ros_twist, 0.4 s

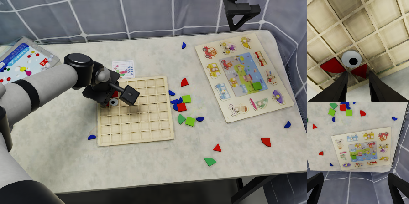R 483 -175 334, -1 -1 -100, 100 -3 -1, 89. L 471 140 21, -1 1 -100, -84 55 1, 29. Camera 19 56 837, 46 -6 -89, -13 -99 0

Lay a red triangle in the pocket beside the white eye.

right_twist: {linear: {x: 0.000, y: 0.000, z: 0.000}, angular: {x: 0.00, y: 0.00, z: 0.00}}
right_gripper: {position: 0.089}
left_twist: {linear: {x: -0.003, y: -0.008, z: 0.050}, angular: {x: 0.02, y: -0.01, z: 0.00}}
left_gripper: {position: 0.035}
